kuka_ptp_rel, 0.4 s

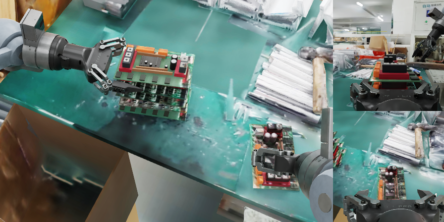R joints 15 16 -66 108 94 -34 19, 529 -287 94, 54 20 -82, 34 -94 0, 103. L joints 18 -60 21 -51 -49 -16 64, 590 17 97, 21 -97 -7, -98 -21 2, 89. Camera 165 -216 710, 49 22 -84, 41 -91 0

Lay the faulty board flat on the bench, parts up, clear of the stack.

R: PTP_REL {A1 5.79, A2 -0.97, A3 -5.26, A4 1.28, A5 1.54, A6 0.06, A7 0.07}
R: GRIP(103.1)
L: GRIP(66.2)
